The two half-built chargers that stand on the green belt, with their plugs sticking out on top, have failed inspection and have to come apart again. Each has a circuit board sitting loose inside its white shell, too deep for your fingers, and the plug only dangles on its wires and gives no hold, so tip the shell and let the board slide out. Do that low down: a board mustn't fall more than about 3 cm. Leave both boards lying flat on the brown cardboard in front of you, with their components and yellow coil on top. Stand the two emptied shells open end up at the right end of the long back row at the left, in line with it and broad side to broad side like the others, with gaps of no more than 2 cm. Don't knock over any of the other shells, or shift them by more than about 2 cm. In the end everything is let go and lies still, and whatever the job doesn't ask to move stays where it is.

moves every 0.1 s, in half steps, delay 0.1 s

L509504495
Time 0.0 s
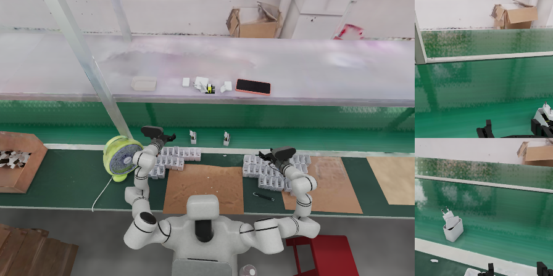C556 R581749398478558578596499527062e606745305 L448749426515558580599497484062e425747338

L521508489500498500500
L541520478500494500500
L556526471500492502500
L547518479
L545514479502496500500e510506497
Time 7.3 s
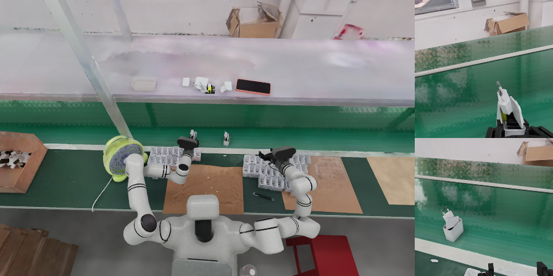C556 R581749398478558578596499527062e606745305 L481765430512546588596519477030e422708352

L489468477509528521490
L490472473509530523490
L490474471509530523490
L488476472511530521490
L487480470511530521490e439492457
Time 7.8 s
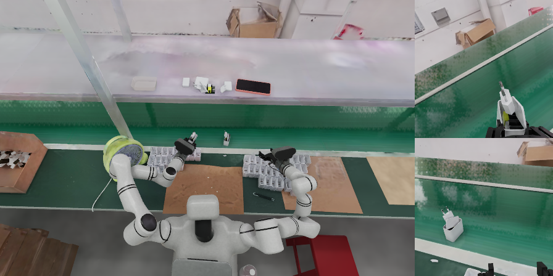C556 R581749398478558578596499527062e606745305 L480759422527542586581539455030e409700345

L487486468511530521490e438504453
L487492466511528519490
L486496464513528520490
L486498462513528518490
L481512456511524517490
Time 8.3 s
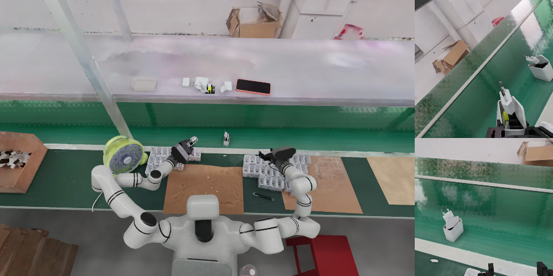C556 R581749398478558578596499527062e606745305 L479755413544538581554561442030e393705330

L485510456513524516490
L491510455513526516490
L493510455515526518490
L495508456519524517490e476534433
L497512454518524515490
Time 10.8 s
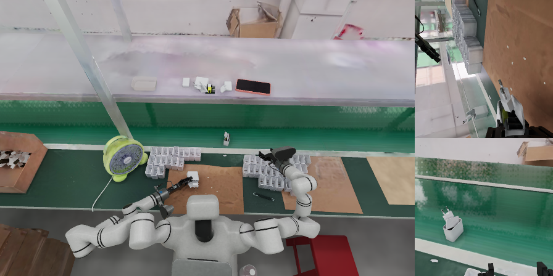C556 R581749398478558578596499527062e606745305 L481771367575527560469595496030e384725281

L503504491505502503490e497492507
L501500496e495490509
hold
hold
L504498499
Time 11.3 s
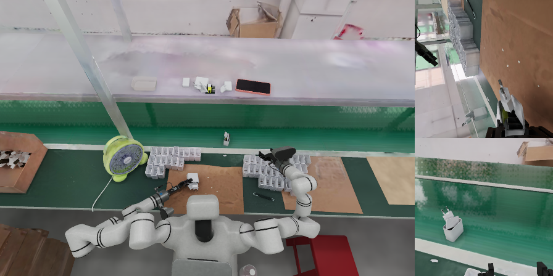C556 R581749398478558578596499527062e606745305 L481772366575528560467594497030e384724281

L504498499
hold
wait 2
L500500500505504503490
L500502500511504508490
L498508500518506515490
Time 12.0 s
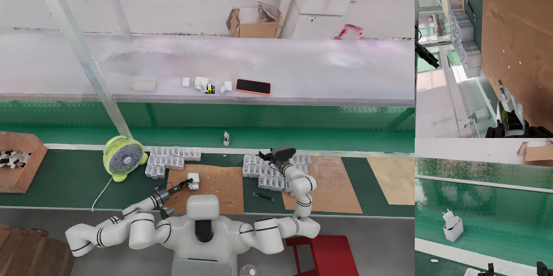C556 R581749398478558578596499527062e606745305 L482772365576527559465594502030e384725282

L498508502523508519490e500502502
L496510503525508520490
L496510503523508519490
L498510500523508519490
L496508503525508519490
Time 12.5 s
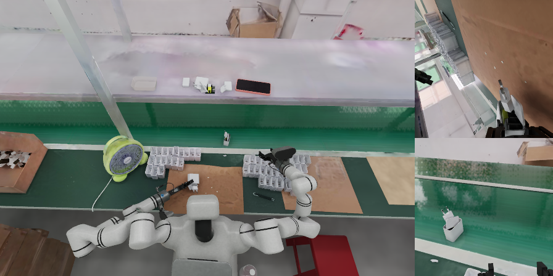C556 R581749398478558578596499527062e606745305 L482774366576527559449582528030e384726282

L498506502520506515490e499498506
L496506503514504512490e498494510
L498504500
hold
hold
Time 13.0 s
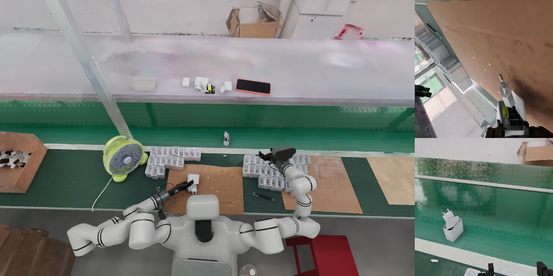C556 R581749398478558578596499527062e606745305 L482775366576527560445576536030e384726282

hold
hold
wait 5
L499500504
L499500510
L501500520
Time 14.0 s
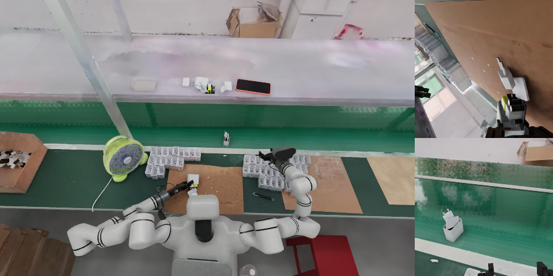C556 R581749398478558578596499527062e606745305 L481775366576527560445575536030e384726283

L502498526498500498490
L502498528493498493490
L500498526491496491490
L501500518493498493490
L502498516495498495490e497494523
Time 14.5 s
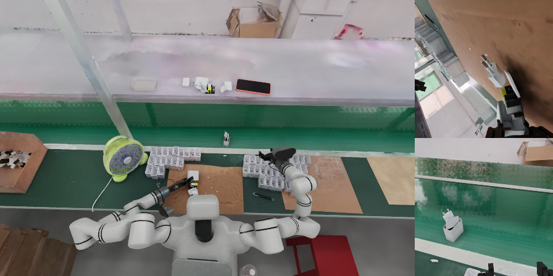C556 R581749398478558578596499527062e606745305 L481776372576527559447579531030e383727289

L500498516495498497490
L500496516493498495490
L500498512
L502498512
L502496514
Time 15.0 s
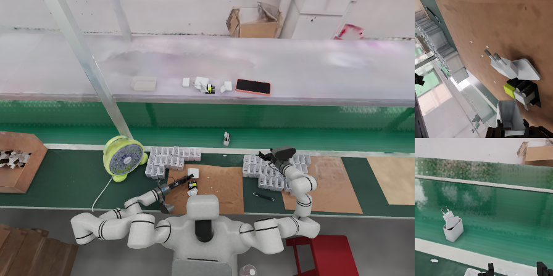C556 R581749398478558578596499527062e606745305 L481775375576528559449581528030e383726293

L501496510
L501496504
hold
hold
L501492506
L501484508498500498490
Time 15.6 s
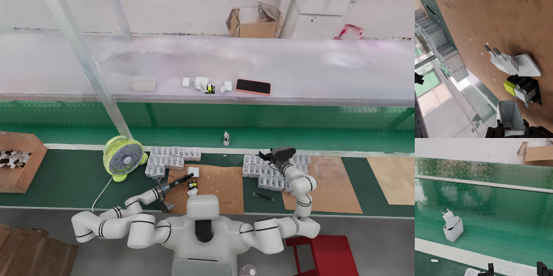C556 R581749398478558578596499527062e606745305 L481775377576528559449581527030e383725295

L506472515491496493490
L509464519484494488490
L515462522479490483490
L516464524475488481490
L520468523471488480490
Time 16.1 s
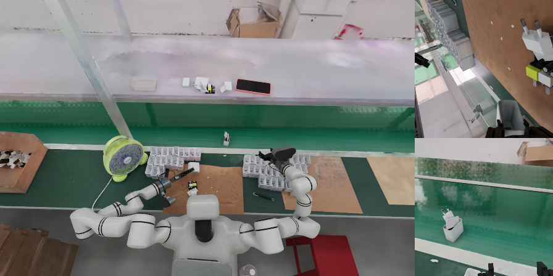C556 R581749398478558578596499527062e606745305 L483767382574529561457590510030e383724298

L520468523471488480490
L520472523473486480490
L520474523472486478490
L522480525470484478490
L522480527471484480490
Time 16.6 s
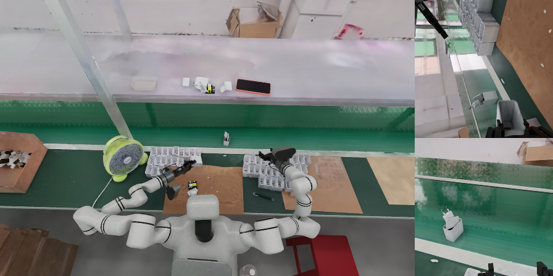C556 R581749398478558578596499527062e606745305 L487761390570532563476595478030e387731303

L526484524471484480490e531552532
L526486526473484480490
L526488526475482481490
L526490526475480481490
L530492524475480480490
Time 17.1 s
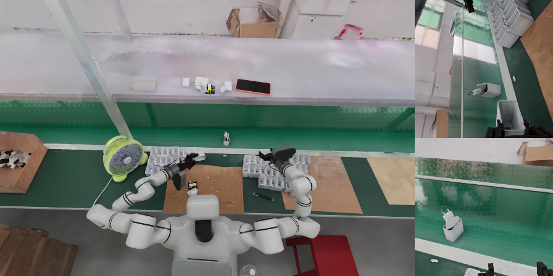C556 R581749398478558578596499527062e606745305 L490759396565537567496589454030e395742310

L530492524477480479490
L530494524479480481490
L530496524479478481490
L532498522479476481490
L531498518479476481490
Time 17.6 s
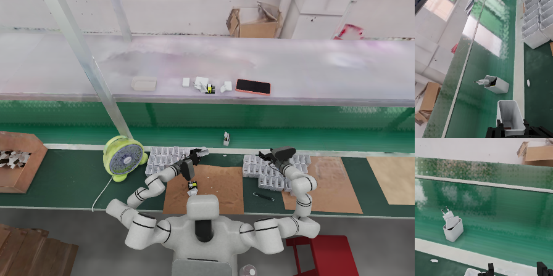C556 R581749398478558578596499527062e606745305 L496759403556541572522576439030e410753320

L531498516481474481490
L530500514483474480490
L532502509483474478490
L529504508483474478490
L527504504485472478490e555504518
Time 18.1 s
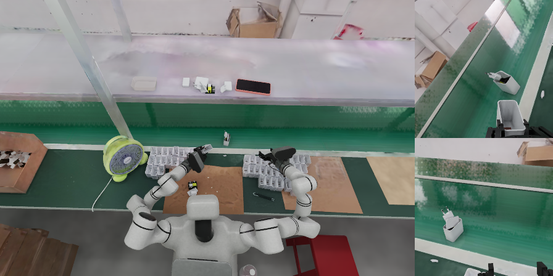C556 R581749398478558578596499527062e606745305 L501760407545544578551559437030e426757327

L527506502487472478490e547498519
L519504503489474481490
L516508502489472481490
L507504505494472485490e472376613
L494496515498470488490e505392590
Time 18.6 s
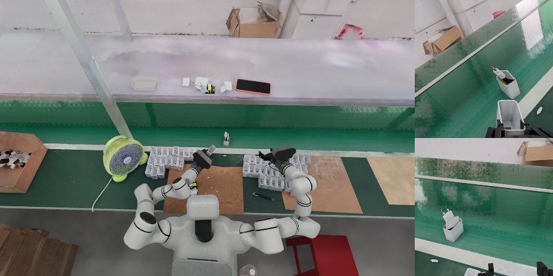C556 R581749398478558578596499527062e606745305 L506764406533547582577536448030e433750338

L496496511498470486490
L502506500495472482490
L501512494493472483490
L501514492493470481490
L500520488493470479490e550484511
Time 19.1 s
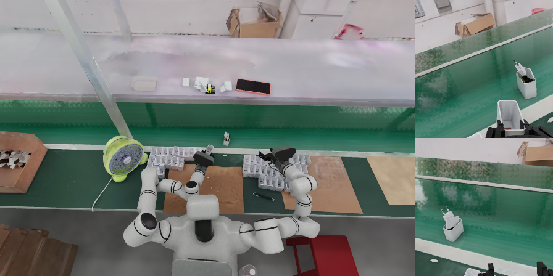C556 R581749398478558578596499527062e606745305 L504767406516548586595517474030e440736349

L498518488495476482490
L499512492499484490490
L499510494499486490490e523488505
L499510494499486490490e521484507
L495510495499486492490
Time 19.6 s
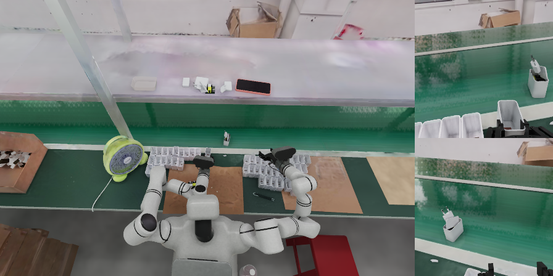C556 R581749398478558578596499527062e606745305 L503770405508549587599506488030e447734350

L497510494497490492490
L499510494497490492490e515486506
L495508495499488492490e515478508
L500500498
hold
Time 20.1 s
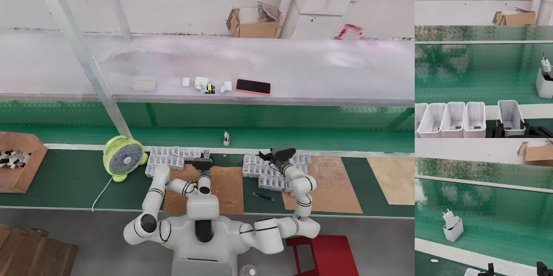C556 R581749398478558578596499527062e606745305 L502772404503549587600500497030e451732351

hold
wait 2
L497506505
L493512507502500500490
L493508507
L493506507504500499490e500470512
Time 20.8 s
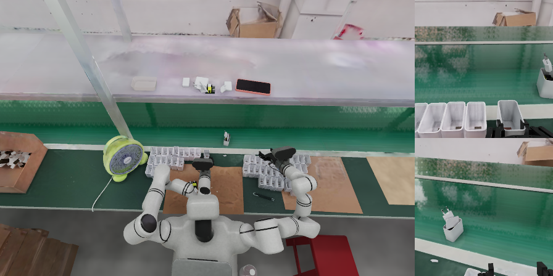C556 R581749398478558578596499527062e606745305 L502774404503549587600500496030e450731351

L496506511e502462514
L494502515
L496502511504500499490
L497506509e507476507
L499506508e511466508
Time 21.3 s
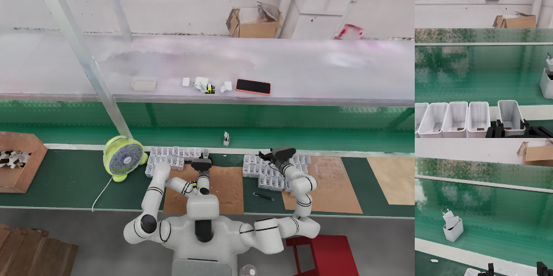C556 R581749398478558578596499527062e606745305 L500776406503547588600499497030e450727353

L501496508
L501496504
hold
hold
L500500502500500500514
L500500500500500500509
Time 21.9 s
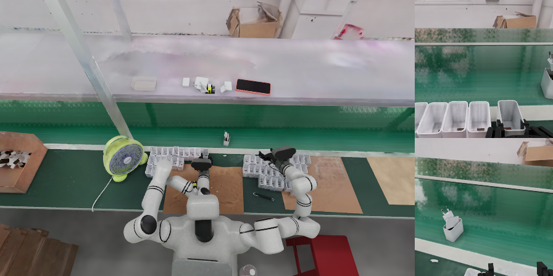C556 R581749398478558578596499527062e606745305 L501776407503547588600500496031e451724354

L500500500500500500508
hold
hold
hold
L500492500
L500484498
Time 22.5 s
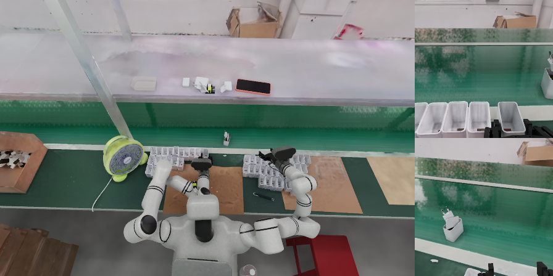C556 R581749398478558578596499527062e606745305 L501776407503547588600500497039e451722354

L500466498e507460509
L498454498e507450509
R487504506500504500500 L485442506500502502500
R475508510498506500500 L467448509498504500500
R452514517498508500500 L444460514498506500500
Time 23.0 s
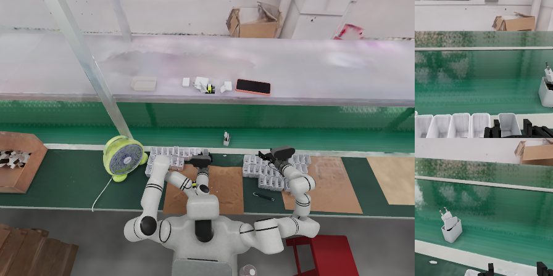C556 R578750400481559578597500523062e604745309 L497764407506548587600500494039e445713355

R441516525498514500500 L430474517496506501500
R441512523500510498500 L434482516496504501500
R440510521500510498500 L434484518496506501500
R436516522498514500500 L430486517496508501500
R429516523500514500500 L420484520496506501500
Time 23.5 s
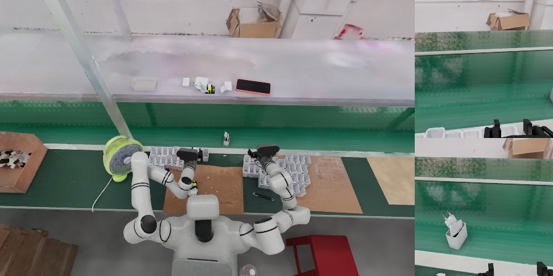C556 R564755405492561579599500510062e595747321 L482760410512552585599500486039e423704351

R428516521502514500500 L422484518496504501500
R428516517502514500500 L419484516496504501500
R427516515502514500500 L421486514496506501500e403470430
R427518511502516500500 L423486510498504500500e414474426
R424520507504516499500e438486544 L426490503498504500500
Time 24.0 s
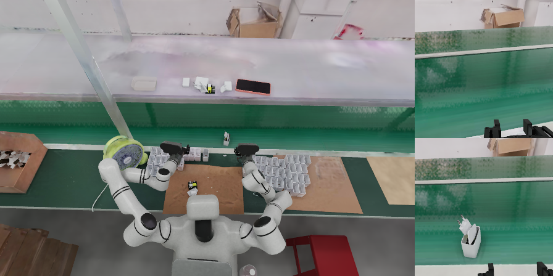C556 R547761409504560580600500494062e580747333 L466756413518554582598499479039e402696338

R426518507504514499500e446478542 L433490500
R461506508502508498500 L454492503
R464506505502506498500 L472496500500500500500
R464510503502510500500 L484498498
R458510504502508498500 L480498499500502502500
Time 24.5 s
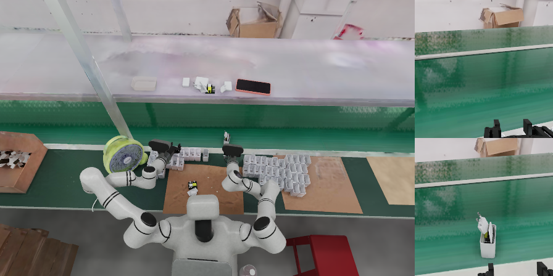C556 R536764410511559580599500486062e570744340 L458755413519555582597499478039e394691328

R468506505502506498500 L484498500
R474504504502504500500e481474519 L486498500
R482504503502504500500e489474518 L490498499
R488500504 L494500499
R488500502502504498500
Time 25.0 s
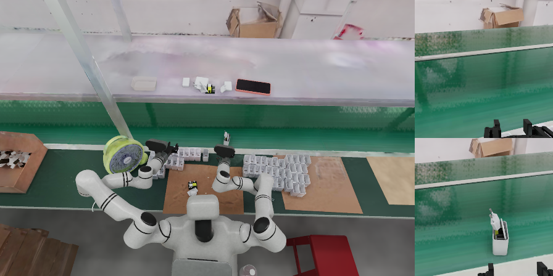C556 R531765411515557580598500481062e565738345 L455754413519555582597500477039e392690325

R486504502
R482506501500502500500e489470518
R484504502500504500500e491462520
R493494505
R496496503
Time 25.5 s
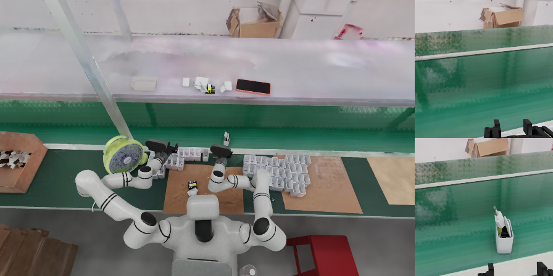C556 R527766411518557580598500478062e562735347 L455755412519555581597500477039e392690325

hold
hold
R504506514504500499500
R508512527508500499500
R517522546512502498500
R519528560514504498500e519484505
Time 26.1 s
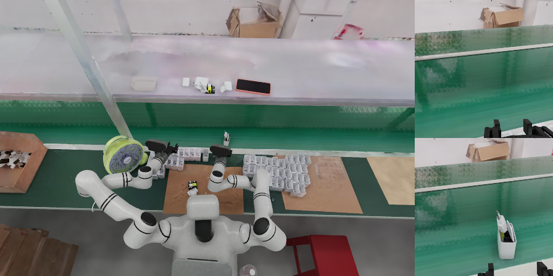C556 R529770418519552583597501478062e564734347 L455755412519555581597500477039e392690325

R517522546510504497500e514472510
R514510542507500495500
R508514541506500499500
R512518537
R508516527e503472510
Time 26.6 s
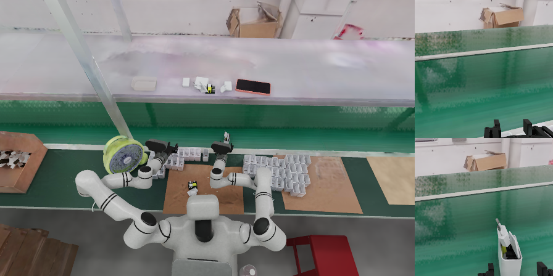C556 R532773427521547586597500476062e566731348 L455755412519555581597500477039e392690325

R505514521e500464514
R506502523
R505502518
R502506514
R501504508e496468511
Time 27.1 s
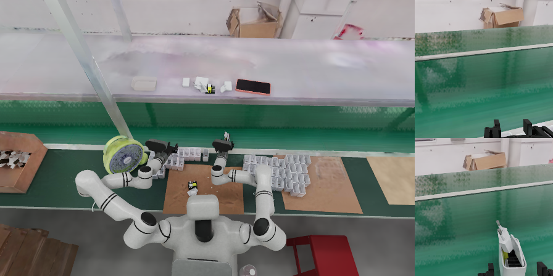C556 R533777432521548585597500476062e565727350 L455755412519555581597500477039e392690325

R501504508e494462513
R500496516
R502500516
R501504506
Re497486505
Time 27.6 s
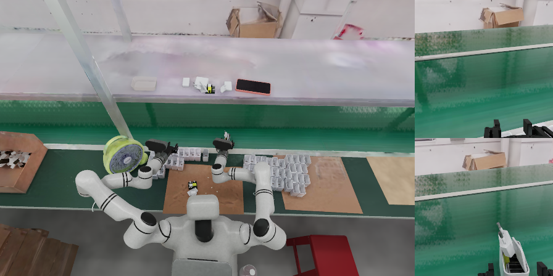C556 R534777434521547585597500476062e565723351 L455755412519555581597500477039e392690325

Re497486505
R498496502
hold
hold
hold
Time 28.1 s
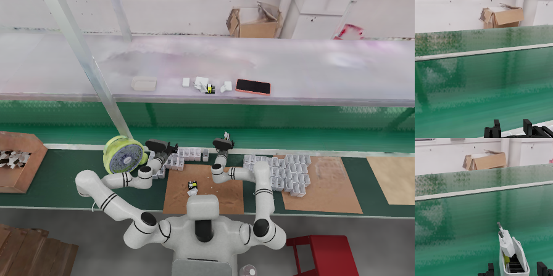C556 R533777434521547586597500476062e564722351 L455755412519555581597500477039e392690325

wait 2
R500500500502500500460
R500500500502500500460
R500502500500500500460
R500502500500500500469
R500502500500500500471
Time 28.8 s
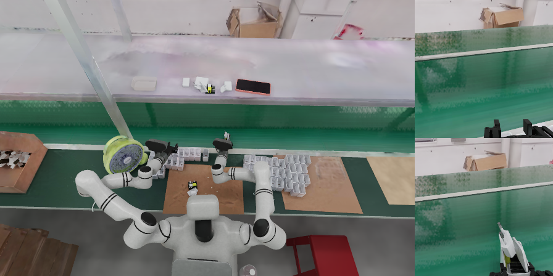C556 R533777434521547586597500476030e564722351 L455755412519555581597500477039e392690325

R500502500500500500471
R500500500500500500471
R499490496
R499480494
R498468484499498506490
R496458476498496512490e535456503
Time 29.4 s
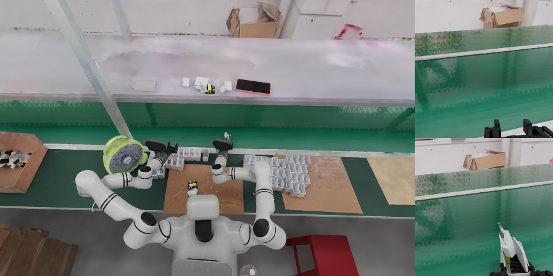C556 R532775432519548586597502477030e567720351 L455755412519555581597500477039e392690325

R500468462493494523490e558456495
R499474454490492530490
R502484447489492534490
R504488447489492534490
R504492447489492534490
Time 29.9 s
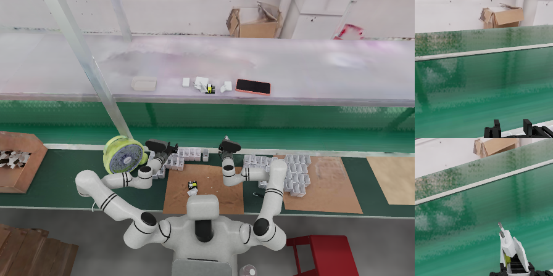C556 R530770419499559581595526483030e583713347 L455755412519555581597500477039e392690325

R504492447489492534490
R504494447487492534490
R504494447487492536490
R506496447489492536490e580512423
R506498445489492534490e572514416
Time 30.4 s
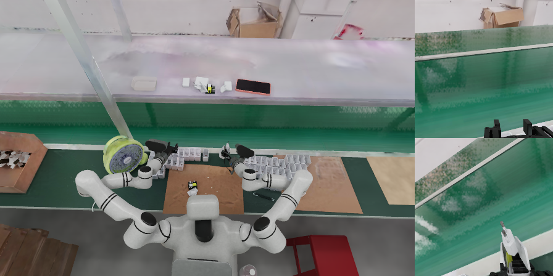C556 R529769404469562572582556487030e604713330 L455755412519555581597500477039e392690325

R505504441487494534490
R503504441487494534490
R503506439487494534490
R501504437487492534490
R500506433487494536490
